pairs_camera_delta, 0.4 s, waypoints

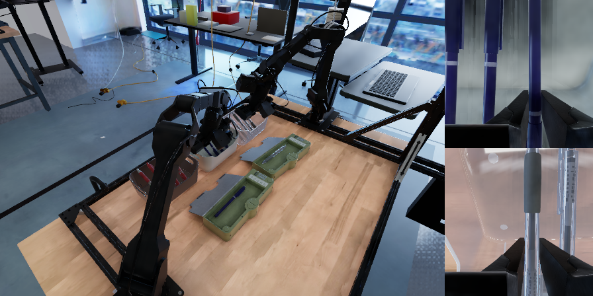R 114 -137 1063, -24 58 78, -68 47 -56, 10. L -72 -10 905, -25 57 78, -64 51 -58, 8. Camera 629, 0 -77 -64

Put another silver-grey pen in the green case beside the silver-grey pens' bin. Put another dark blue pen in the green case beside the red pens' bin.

R: position x=+8 y=-56 z=-55 rotation rx=-4.9 ry=+5.4 rz=+6.8 grip=-10 | L: position x=-3 y=-48 z=-63 rotation rx=+1.9 ry=-3.2 rz=-8.7 grip=-8
